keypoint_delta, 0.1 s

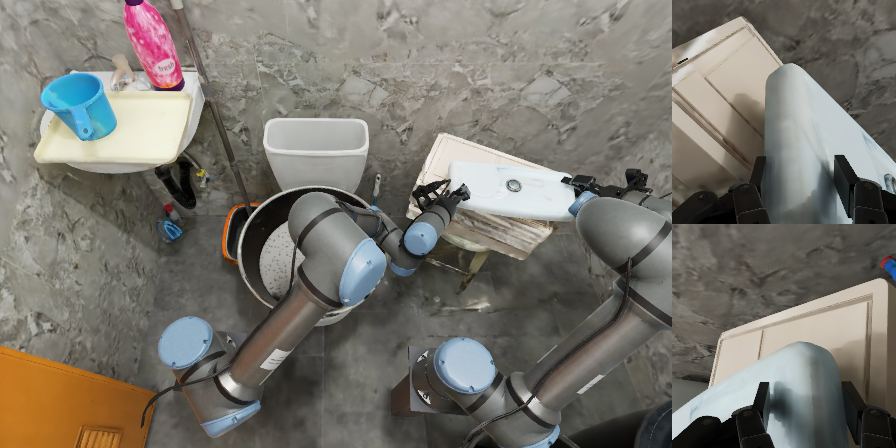R 740 942 713, -45 51 74, 62 77 -14, 51. L 385 942 690, 54 34 77, 63 -77 -10, 48. Camera 1666, 1 86 51, 100 -1 0

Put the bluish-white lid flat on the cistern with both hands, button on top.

R488494504525530495476470506 L491493503473532505521472497
